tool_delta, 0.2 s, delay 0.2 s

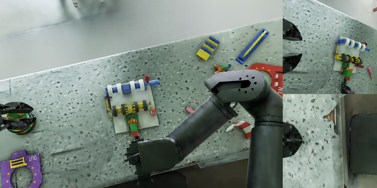R -9 997 106, -3 99 17, -98 0 -19, 0. L -352 806 196, 52 82 23, 41 0 -91, 26. Camera 1018, 0 95 31, 100 0 0

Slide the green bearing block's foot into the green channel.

R490500502500500500500 L500500500500500500501
